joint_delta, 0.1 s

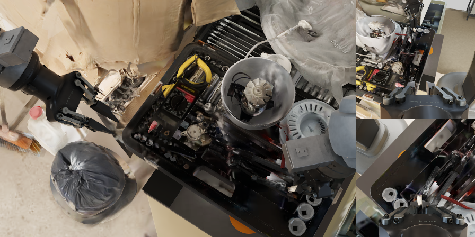R joints -111 -70 53 112 54 -11 -31, 371 -143 29, -3 6 -100, 89 46 0, 9. L joints 15 -4 20 -110 -42 13 70, 348 215 146, 0 -69 -72, -100 0 0, 23. Camera 99 15 874, 38 12 -92, 29 -96 0

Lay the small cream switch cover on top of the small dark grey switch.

R499500499512497496511495 L500500500500500500500501
